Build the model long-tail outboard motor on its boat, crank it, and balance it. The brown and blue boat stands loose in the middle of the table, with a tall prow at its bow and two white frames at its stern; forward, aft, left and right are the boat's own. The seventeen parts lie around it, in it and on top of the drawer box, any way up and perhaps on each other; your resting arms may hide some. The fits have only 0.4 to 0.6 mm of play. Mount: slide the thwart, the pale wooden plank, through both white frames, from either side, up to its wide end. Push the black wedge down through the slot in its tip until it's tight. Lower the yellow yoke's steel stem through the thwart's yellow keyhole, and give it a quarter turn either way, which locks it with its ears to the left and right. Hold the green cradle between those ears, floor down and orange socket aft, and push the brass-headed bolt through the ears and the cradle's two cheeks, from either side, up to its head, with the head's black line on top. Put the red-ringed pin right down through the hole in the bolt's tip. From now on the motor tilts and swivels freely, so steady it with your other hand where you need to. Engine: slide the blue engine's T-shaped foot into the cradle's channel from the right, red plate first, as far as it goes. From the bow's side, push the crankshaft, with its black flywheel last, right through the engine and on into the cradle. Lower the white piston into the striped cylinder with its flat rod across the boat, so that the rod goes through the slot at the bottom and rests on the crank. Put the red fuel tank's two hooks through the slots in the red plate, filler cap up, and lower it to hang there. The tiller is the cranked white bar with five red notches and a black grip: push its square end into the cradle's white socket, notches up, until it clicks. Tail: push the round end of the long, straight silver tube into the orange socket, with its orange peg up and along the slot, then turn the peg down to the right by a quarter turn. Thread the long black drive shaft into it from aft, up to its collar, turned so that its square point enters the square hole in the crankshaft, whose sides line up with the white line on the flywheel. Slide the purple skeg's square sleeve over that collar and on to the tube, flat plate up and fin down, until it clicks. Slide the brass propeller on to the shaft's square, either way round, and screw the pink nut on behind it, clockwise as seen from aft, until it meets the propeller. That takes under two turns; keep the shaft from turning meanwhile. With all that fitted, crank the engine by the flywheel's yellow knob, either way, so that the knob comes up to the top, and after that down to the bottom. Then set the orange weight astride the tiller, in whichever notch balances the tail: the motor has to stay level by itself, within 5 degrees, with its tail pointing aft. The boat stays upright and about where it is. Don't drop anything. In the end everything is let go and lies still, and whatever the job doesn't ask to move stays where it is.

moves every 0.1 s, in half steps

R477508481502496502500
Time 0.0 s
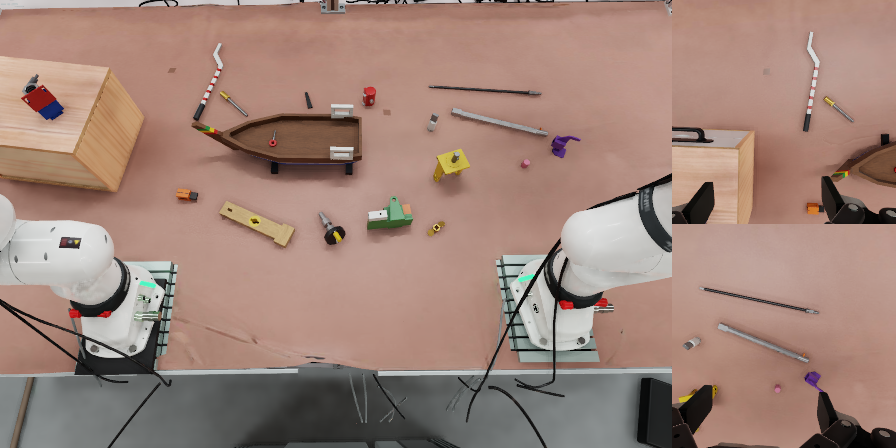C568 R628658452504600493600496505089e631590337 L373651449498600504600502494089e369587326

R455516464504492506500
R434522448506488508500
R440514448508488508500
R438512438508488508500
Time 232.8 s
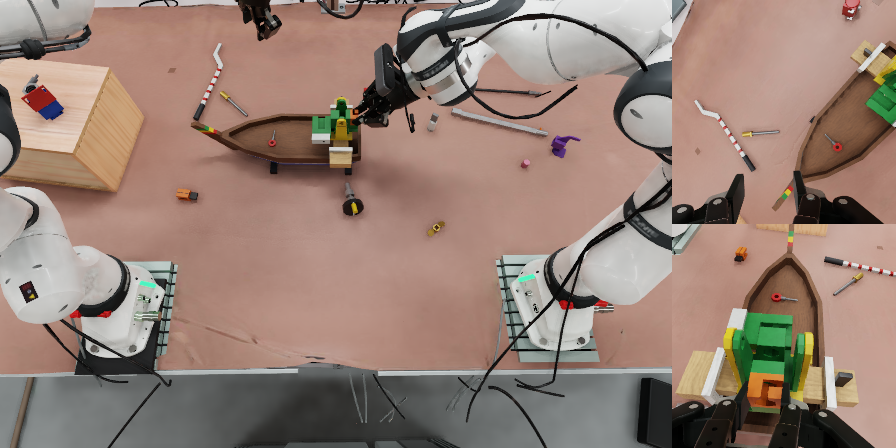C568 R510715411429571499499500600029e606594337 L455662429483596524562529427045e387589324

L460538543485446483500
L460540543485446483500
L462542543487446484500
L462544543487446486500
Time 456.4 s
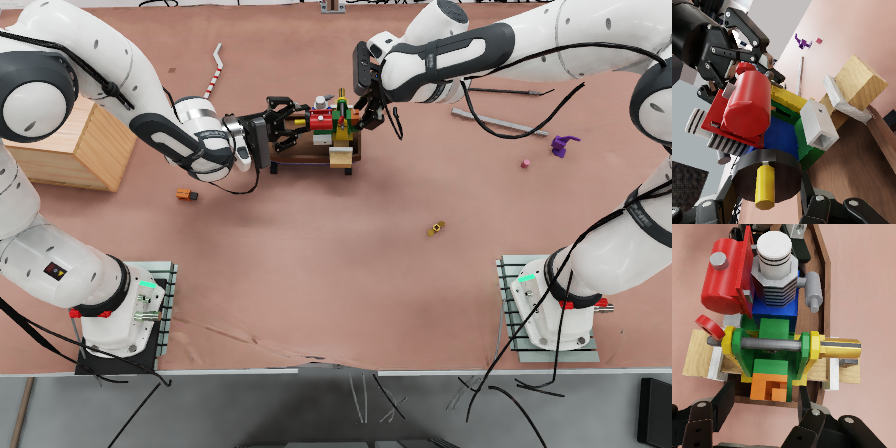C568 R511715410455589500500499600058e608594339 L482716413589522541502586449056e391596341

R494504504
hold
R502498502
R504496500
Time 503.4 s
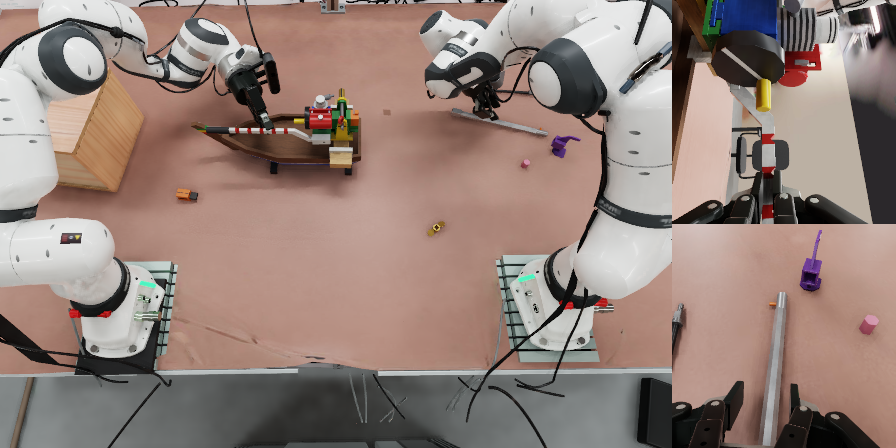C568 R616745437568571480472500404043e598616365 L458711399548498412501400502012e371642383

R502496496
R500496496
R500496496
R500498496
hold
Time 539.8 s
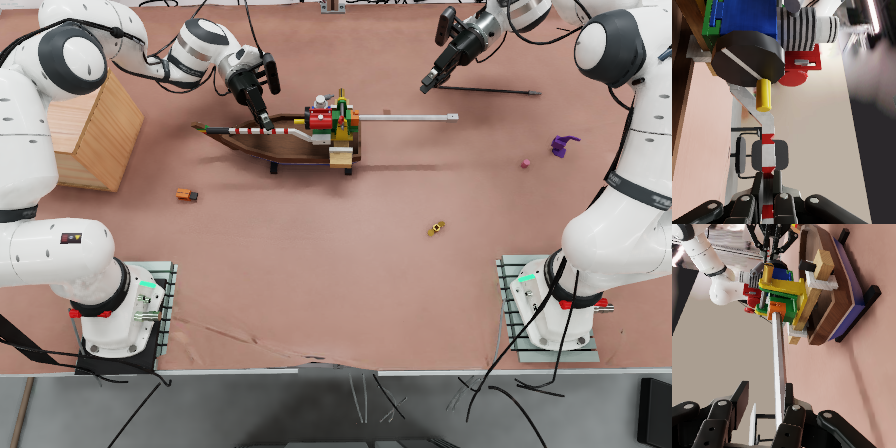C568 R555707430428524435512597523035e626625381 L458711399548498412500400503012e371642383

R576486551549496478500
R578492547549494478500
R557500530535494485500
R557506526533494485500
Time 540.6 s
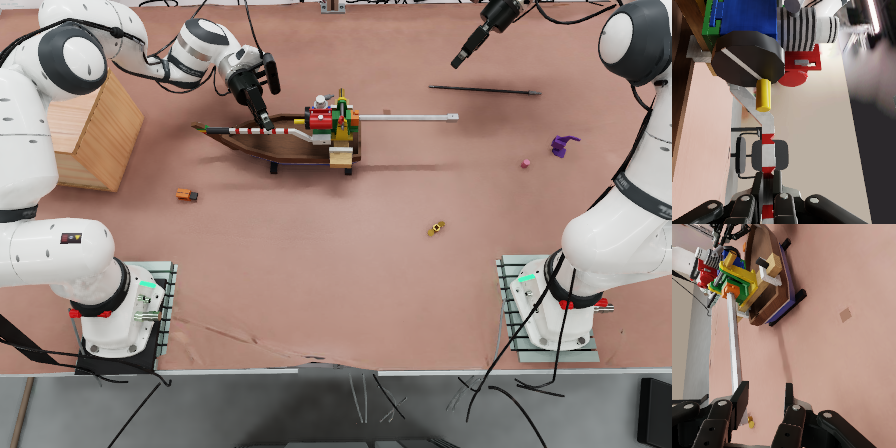C568 R576706445438561450524575561035e628614373 L458711399548498412500400503012e371642383

R551514518528490487500
R555516522531488485500
R559524526535486483500
R545524518526490487500
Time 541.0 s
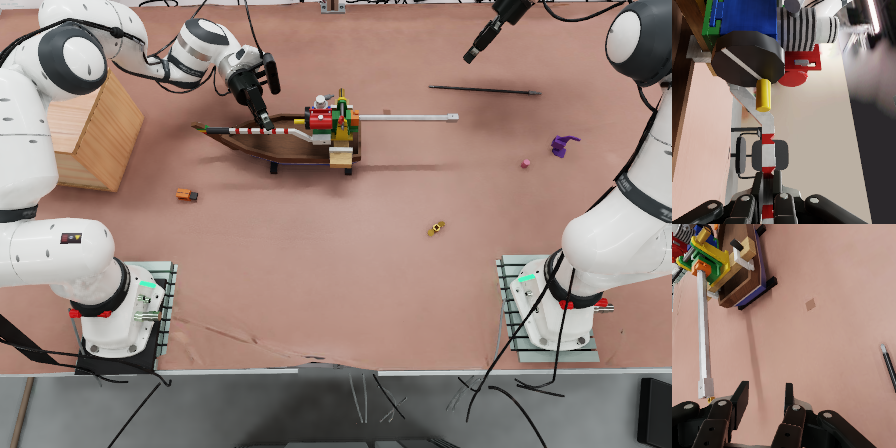C568 R584708451445572458526563573035e628611370 L458711399548498412500400503012e371642383

R547530520529488485500
R553540524533486483500
R541534515526488487500
R539542515528486487500
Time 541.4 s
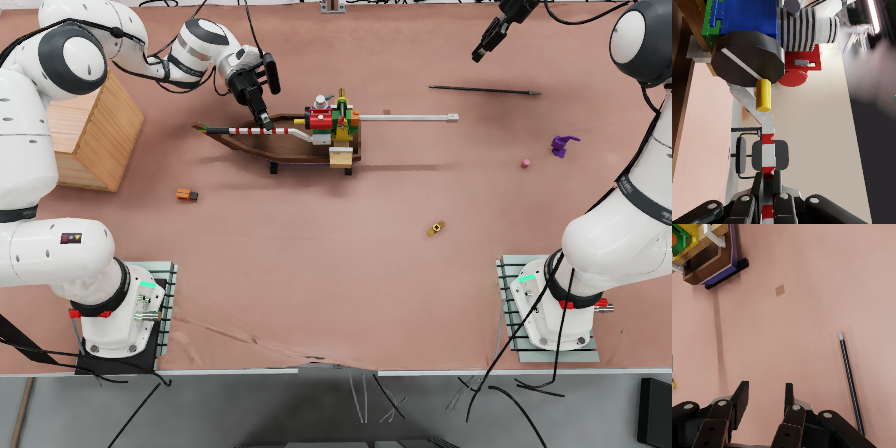C568 R592713457453583469525546585035e628609368 L458711399548498412500400502012e371642383

R541552519531482485500
R534546513524486487500
R530556513525484485500
R527566517529484483500
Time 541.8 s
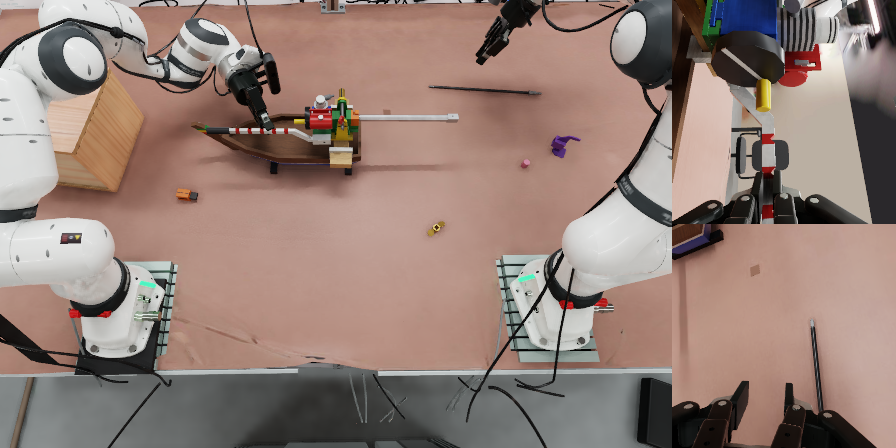C568 R597719462460589478521532592035e627608367 L458711399548498413500400502012e371642383

R524562513525484485500
R518572509525484485500
R514574508523484485500
R512576510523484485500
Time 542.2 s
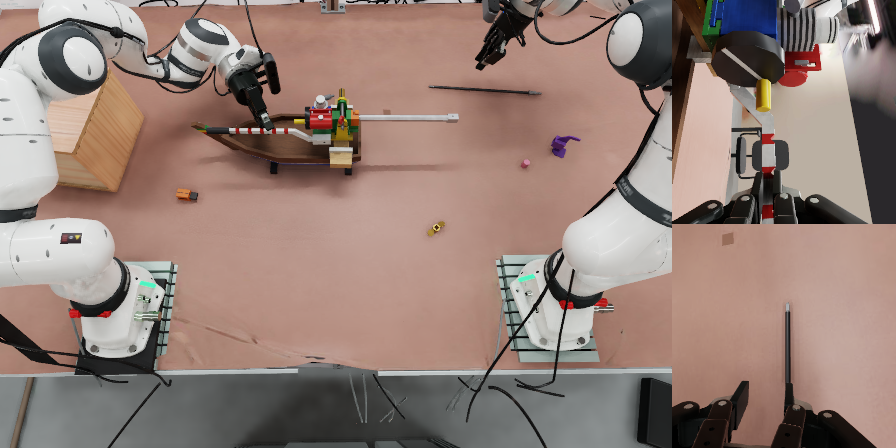C568 R601728467468594490516515598035e626608367 L458711399548498413500400502012e371642383

R506562504514488488500
R500560500508492492500
R498556498504494494500
R496554500502496496500
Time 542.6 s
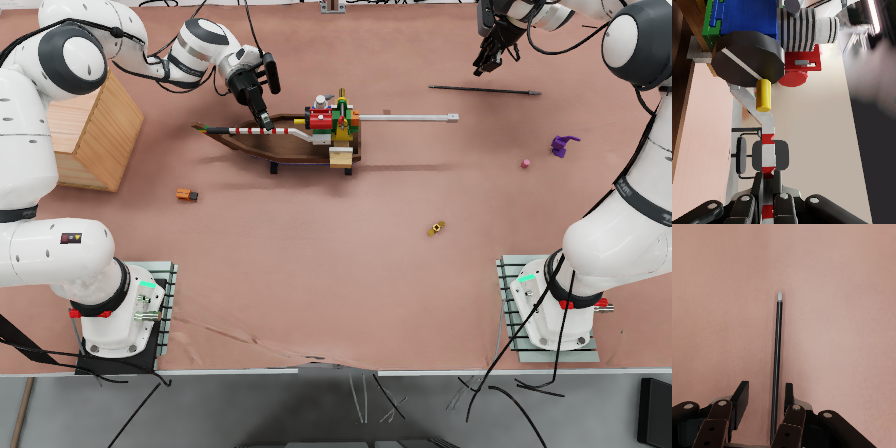C568 R601735468472596497511507599035e624609368 L458711399548498413500400502012e371642383

R494552498500496496500
R492546498
R492542498500498496500
R492540498
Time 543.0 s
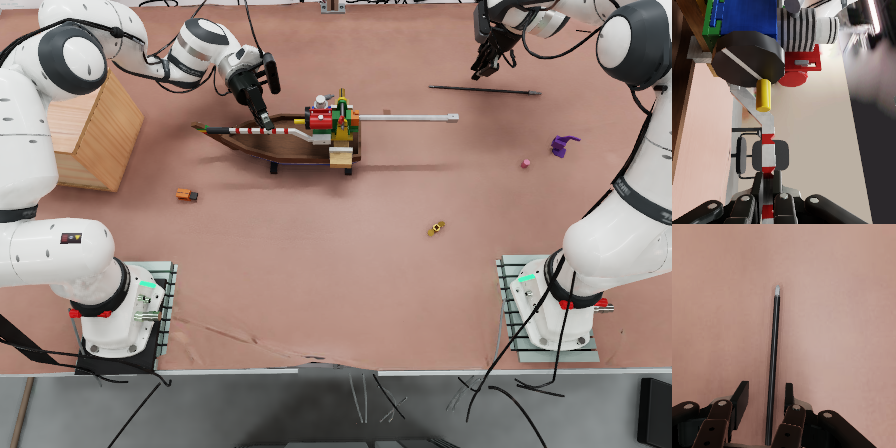C568 R601740468474597498510505599035e623611369 L458711399548498413500400502012e371642383

R492538498
R492538496498496498500
R492534496
R492530496
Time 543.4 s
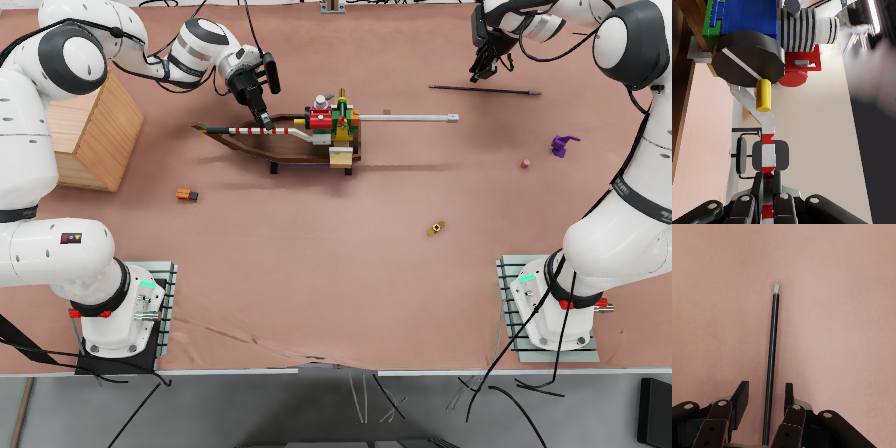C568 R601742468475597499509504600035e623612370 L458711399548498413500400502012e371642383

R494524496
R494520498
R494520498
R494520498
R494518498
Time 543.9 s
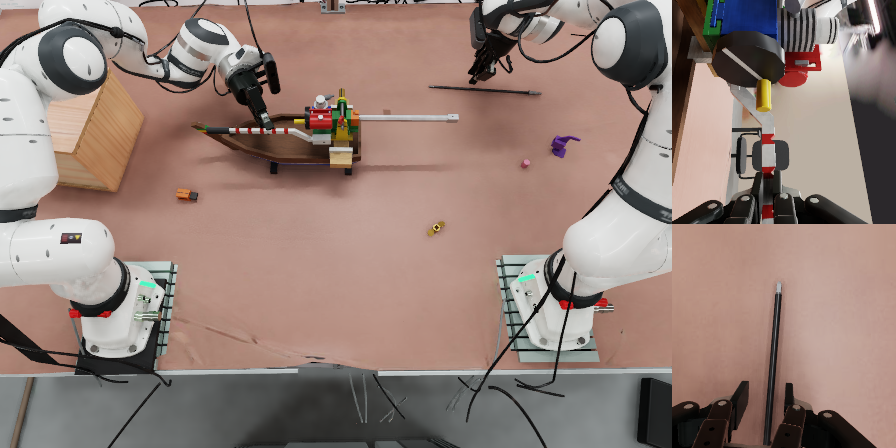C568 R600744468475597498508504600035e623612371 L458711399549498413501400502012e371642383

R496512500
R498506504
R500500506
R500496506
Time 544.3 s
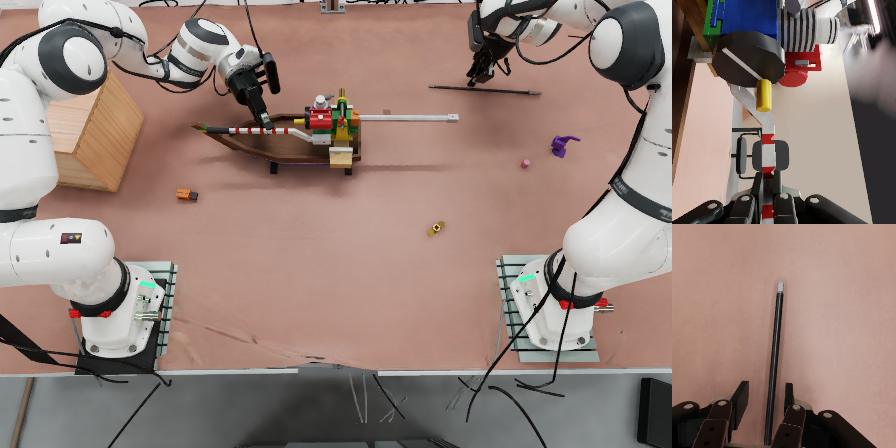C568 R600746468475597497508505600035e622613372 L458711399549498413501400502012e371642383

R500496504
hold
hold
hold
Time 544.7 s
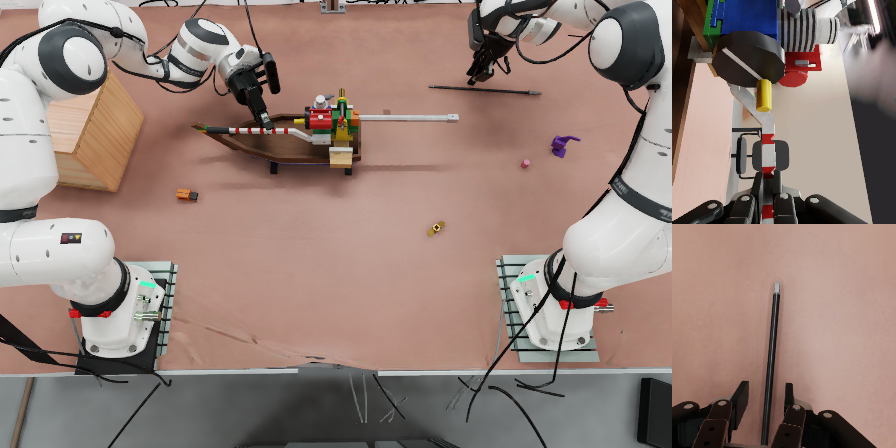C568 R600745468475597498508504600035e622613372 L458711399549498413501400502012e371642383

hold
hold
R496516496504502500500
R492528496508500500500
R492532496510502500500
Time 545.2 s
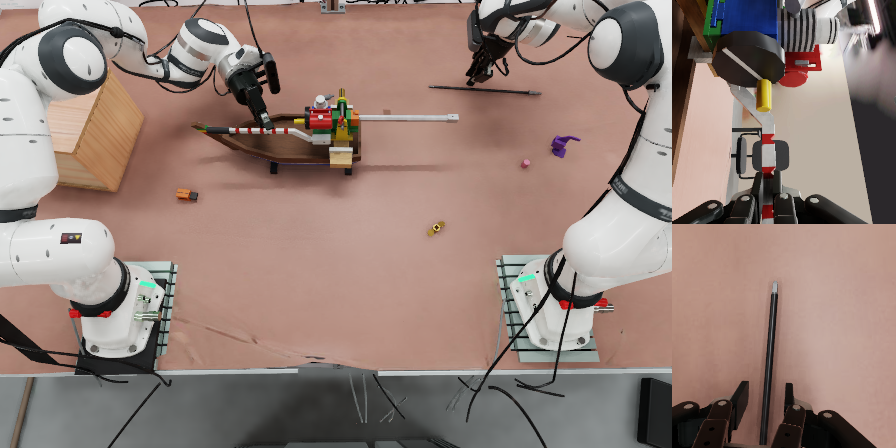C568 R599747469475597499509503600035e622614372 L458711399549498413501400502012e371642383

R492534492508500500500
R494530492
R494524492
R496520494
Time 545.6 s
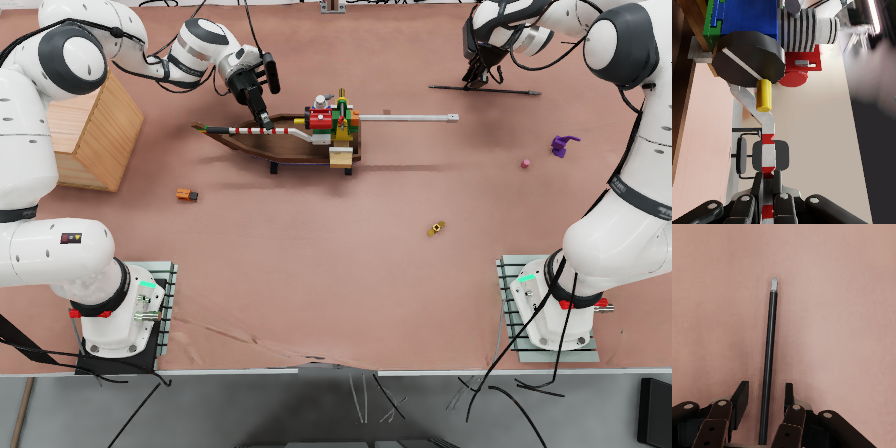C568 R598752468476597500509502600035e622616374 L458711399549498413501400502012e371642383

R496516496
R496514496
R496516498
R496514498
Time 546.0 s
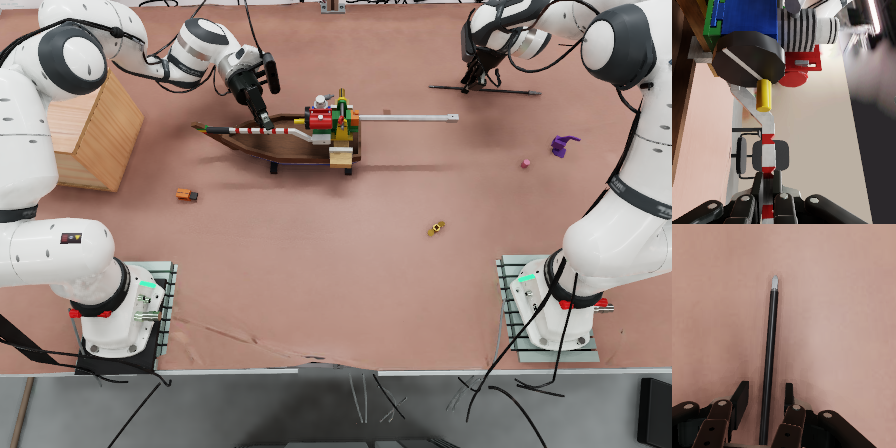C568 R598754468476597500509502600035e622617374 L458711399549498413501400502012e371642383

R498510498
R498504500
hold
hold
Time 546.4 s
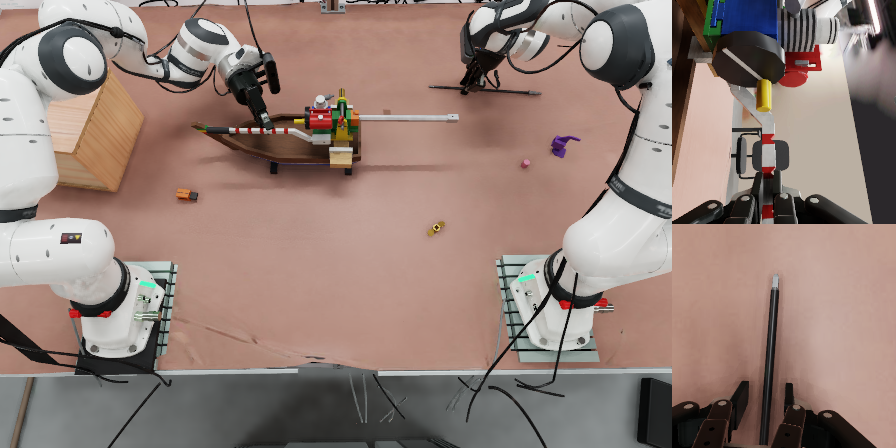C568 R598755468476597500509502600035e622617375 L458711399549498413501400502012e371642383

hold
hold
R498500496
R498500494
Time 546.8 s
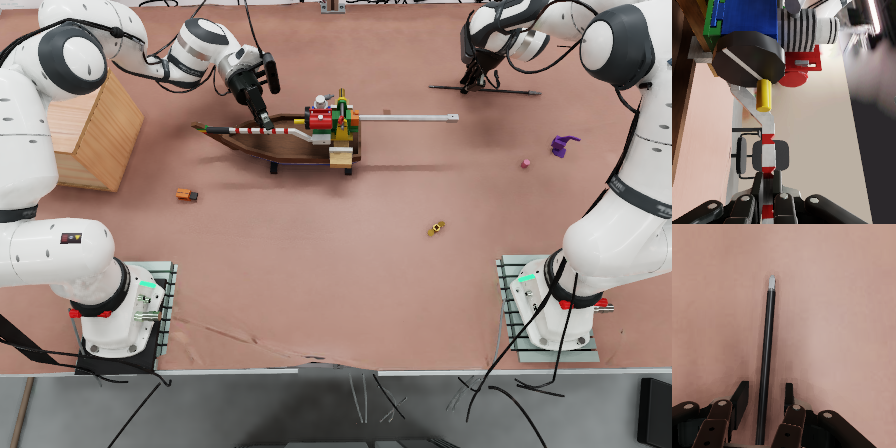C568 R598755468476597502509500600035e622617375 L458711399549498413501400502012e371642383

R500500494
R500498494
R500498496
R500496498
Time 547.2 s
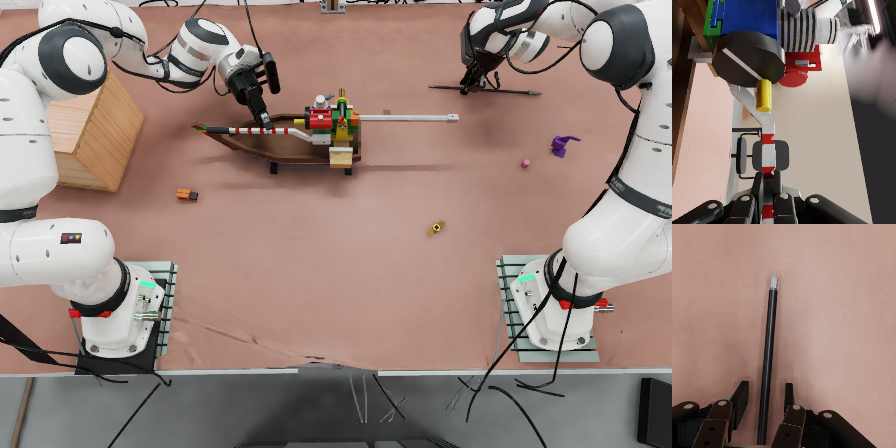C568 R598755468475597502509500600035e622617375 L458711399549498413501400502012e371642383

R500496498
R500496498500500500465
R500496496500500500465
R500496496500500500466
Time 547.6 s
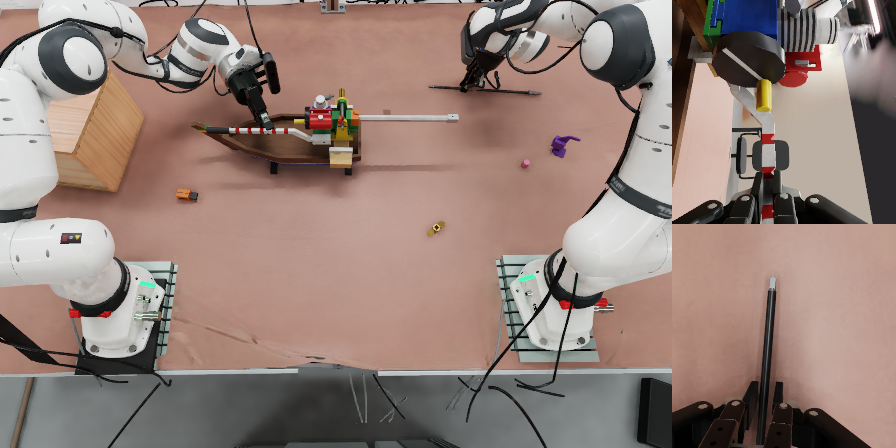C568 R598755468475597502509500600013e622617375 L458711399549498413501400502012e371642383

R500498494500500500482
R500498496500500500492
R500498498500500500492
R500498500500500500492
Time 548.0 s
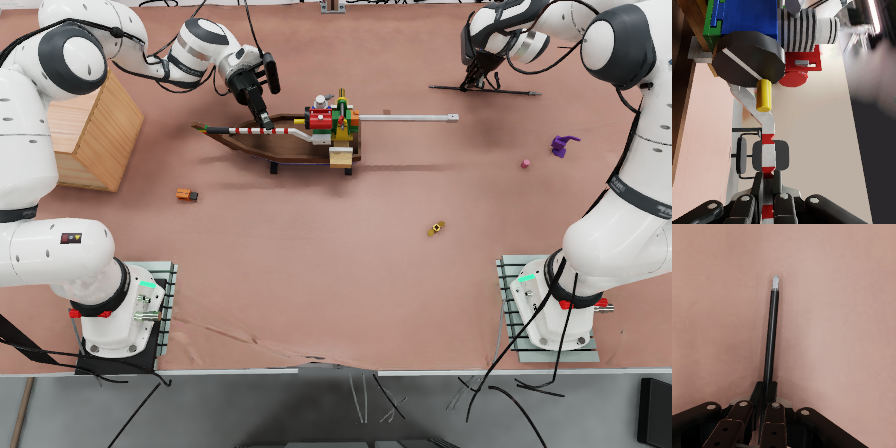C568 R598755468475597502509500600008e622617374 L458711399548498413501400502012e371642383

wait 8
R500490502
R500480502
R500464502
R500452498
R504428488496500500492
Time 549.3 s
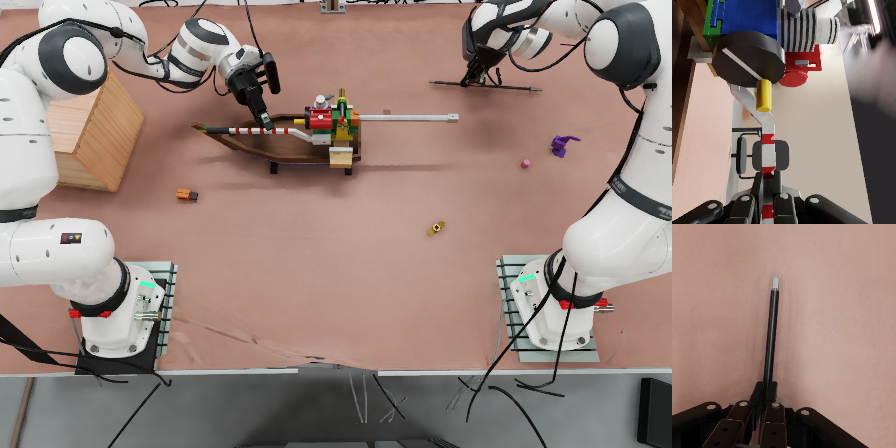C568 R597750469475597504509498600008e622614372 L458711399548498413501400502012e371642383

R511410480492500500492
R534394453482498499492
R554386432472498499492
R573390405466498497492
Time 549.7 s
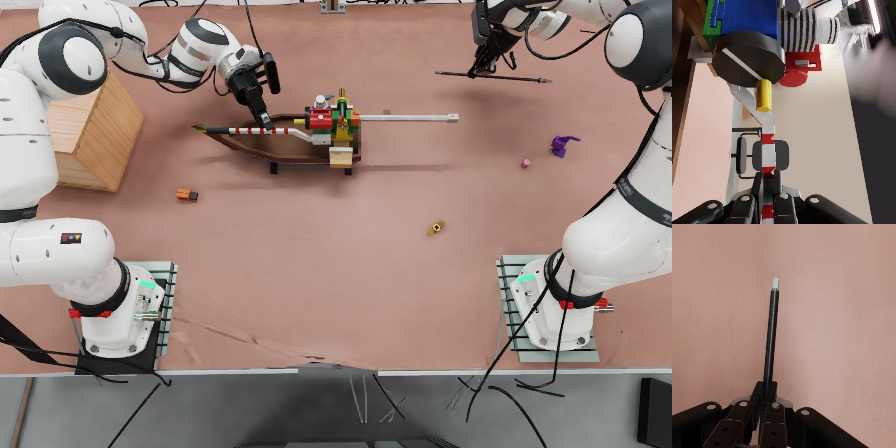C568 R599735464471596496506506600008e625607366 L458711399548498413501400502012e371642383

R582398391464498495492
R574420391466498495492
R562440396470498493492
R553456404472496493492
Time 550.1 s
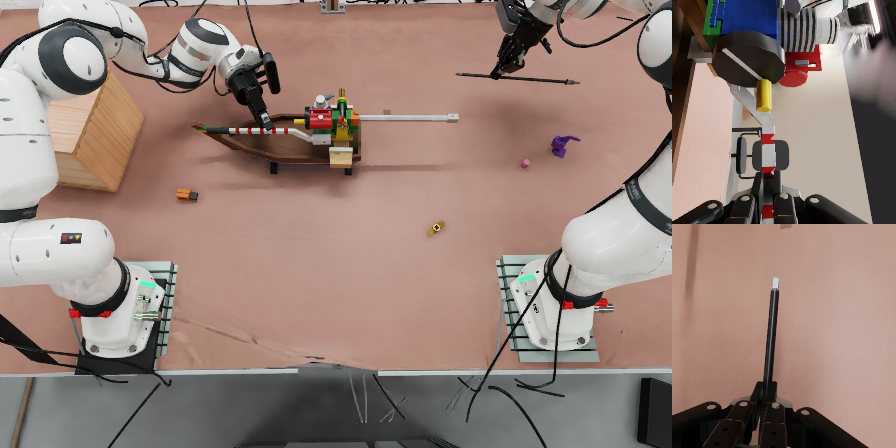C568 R608722449469593480504522598008e629600357 L458711399548498413501400502012e371642383

R541474429480498491492
R539478429478496491492
R539478423478496493492
R543472411474496493492
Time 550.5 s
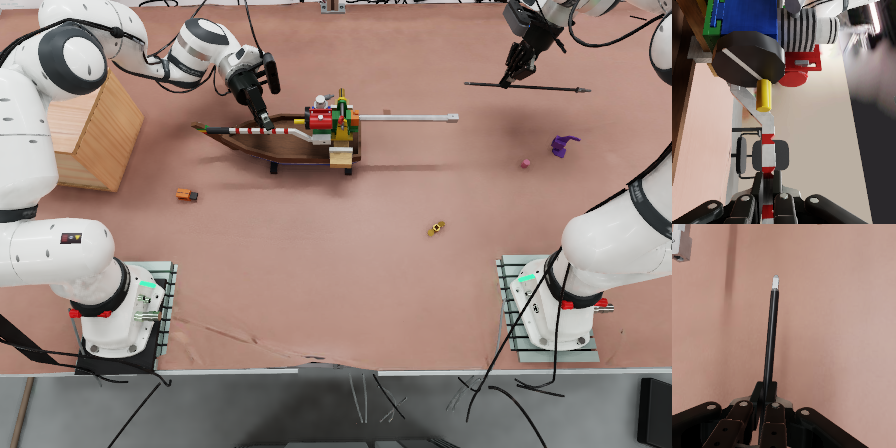C568 R611718438469590470501532595008e630597353 L458711399548498413501400502012e371642383

R540476431480498493492
R537476425478496493492
R533478419474494493492
R531480405470492493492
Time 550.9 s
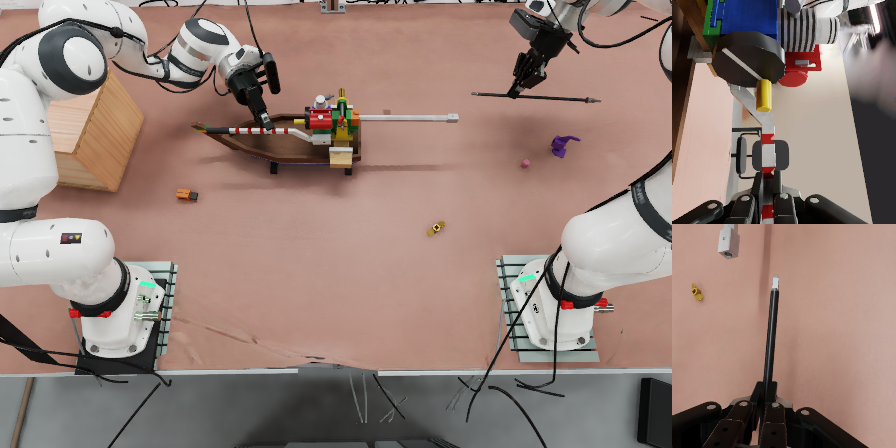C568 R613715426469586460499542591008e631595350 L458711399548498413501400502012e371642383

R529486429476494493492
R514492436478496493492
R504496446480496491492
R498498448482496491492
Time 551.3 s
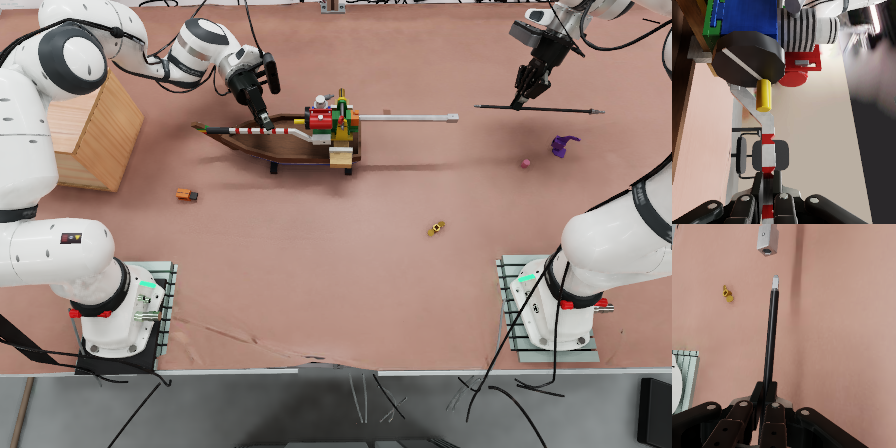C568 R613714417468581450496551586008e631595349 L458711399548498413501400502012e371642383

R494500454484496491492
R495498466486496490492
R495500478490498490492
R494502490494500490492
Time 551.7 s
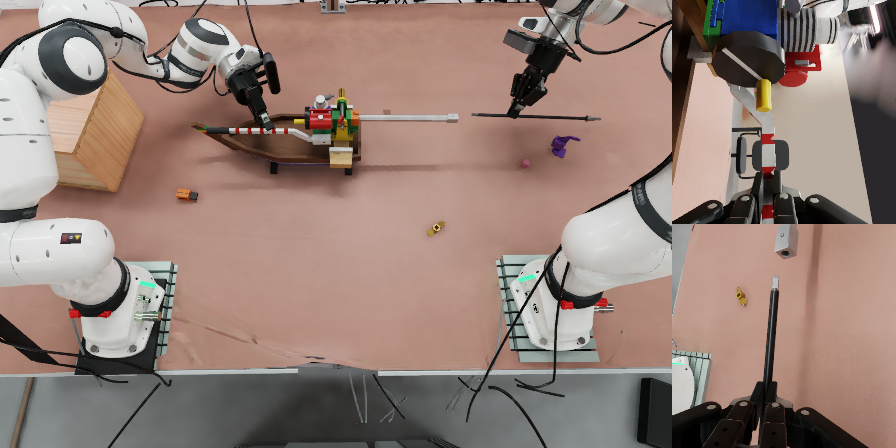C568 R610715412469578446494555583008e631595349 L458711399548498413501400502012e371642383

R494504496496502488492
R492504498496502488492
R490506500496502490492
R490508504498502490492
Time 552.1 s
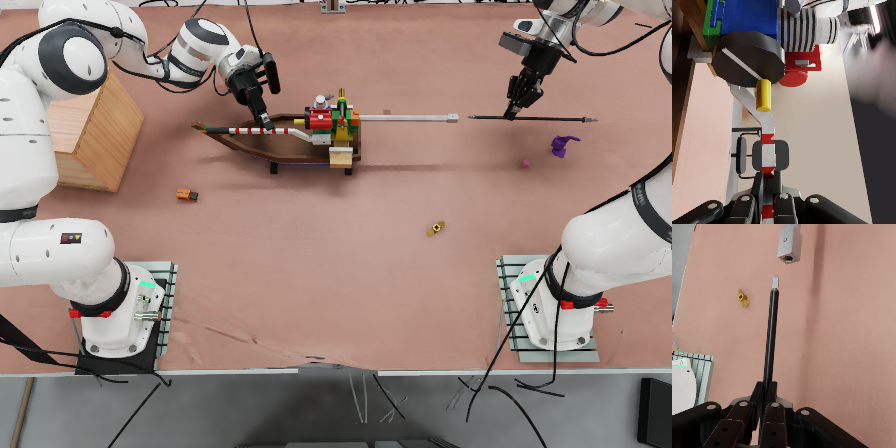C568 R608715411470578445494556582008e630595349 L458711399548498413501400502012e371642383

R492510506498504490492
R496510508498504490492
R500508508498504490492
R502508510498504490492
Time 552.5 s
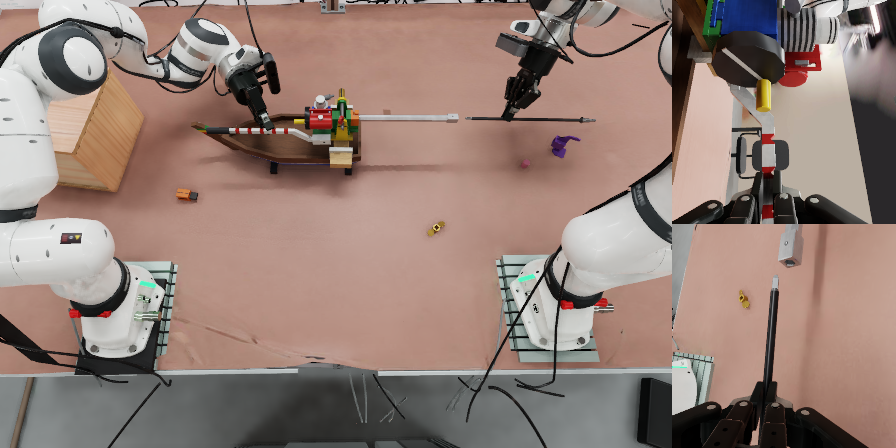C568 R607716410471578444493557582008e630595349 L458711399548498413501400502012e371642383

R504508510498504490492
R504508510498504492492
R504508510498504492492
R504508510500504492492
R506508508500502494492
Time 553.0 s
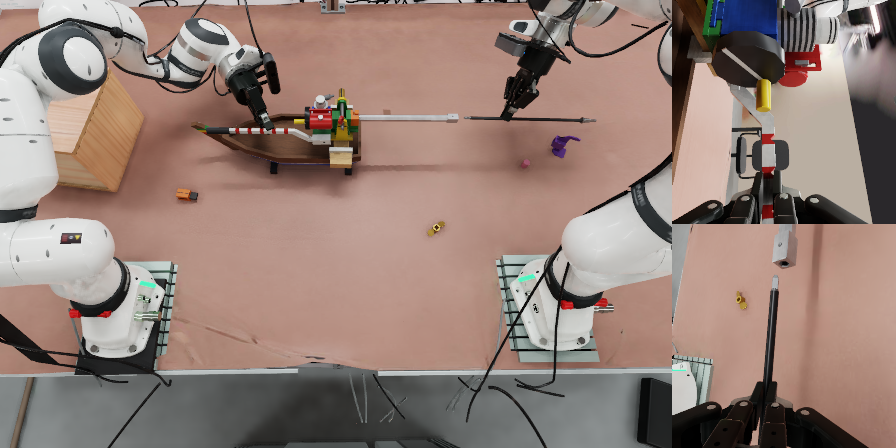C568 R606716410471578445496557582008e630595349 L458711399548498413501400502012e371642383

R508506506
R508504504
R510504504
R506500504
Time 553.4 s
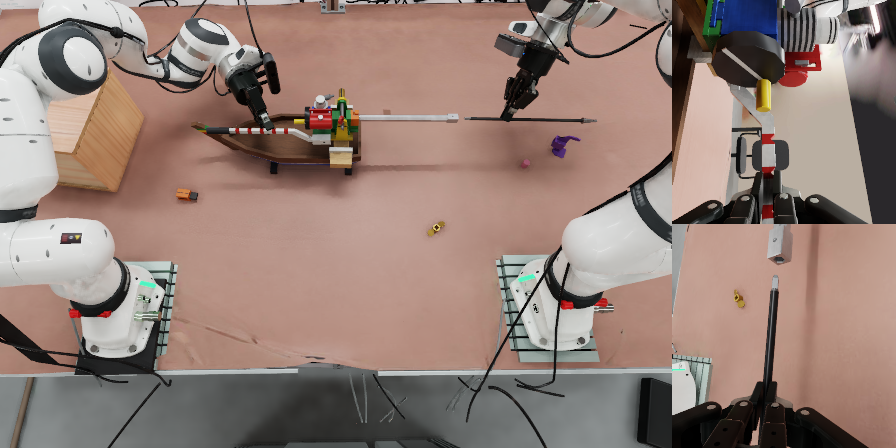C568 R607717411472578445498557582008e629595350 L458711399548498413501400502012e371642383

R504498504
R500498504
hold
hold
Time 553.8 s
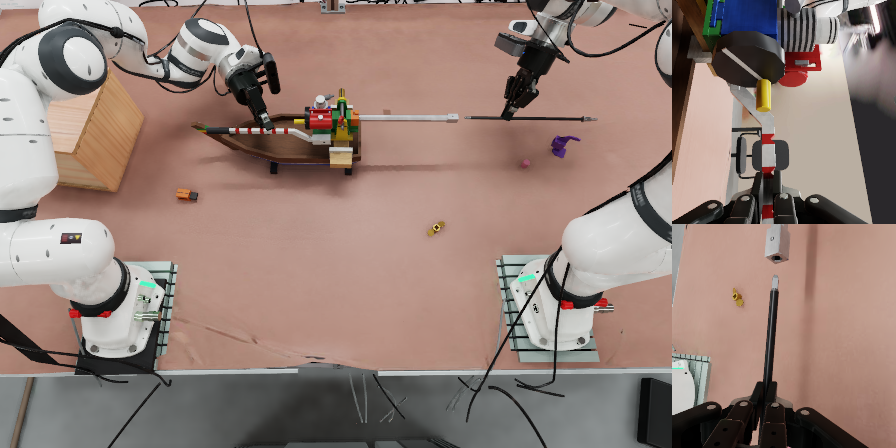C568 R607717411472579445497557582008e629595350 L458711399548498413501400502012e371642383

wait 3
R498498498
R494498498
R492498496
R488500496
R486500496
R484500497
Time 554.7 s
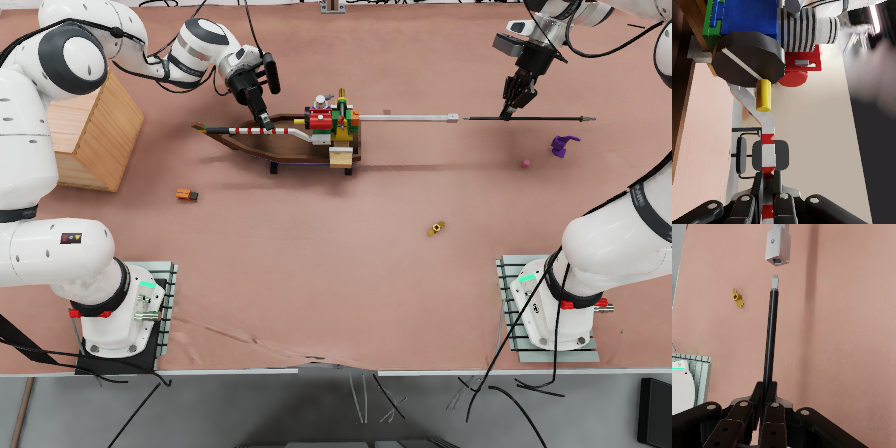C568 R606717411473579445497557582008e629595350 L458711399548498413501400502012e371642383

R484500497
R484500497
R484500499
R484500499
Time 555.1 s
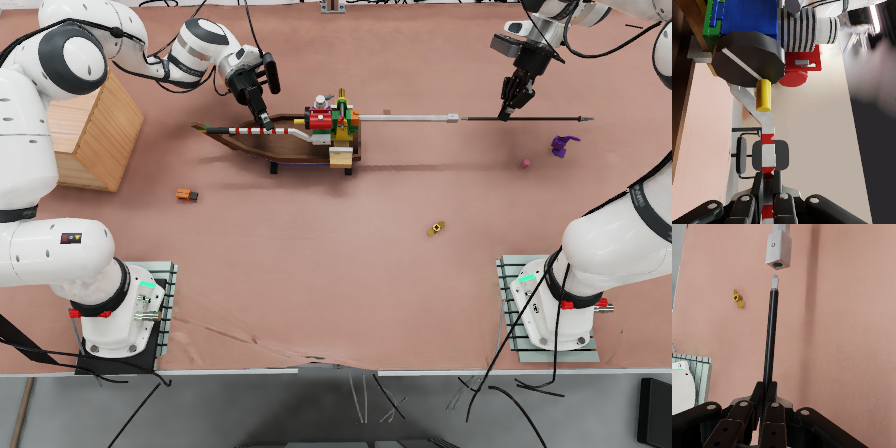C568 R605717411473579444497557582008e629595350 L458711399548498413501400502012e371642383

R484498499
R484498499
R484498501
R482498501
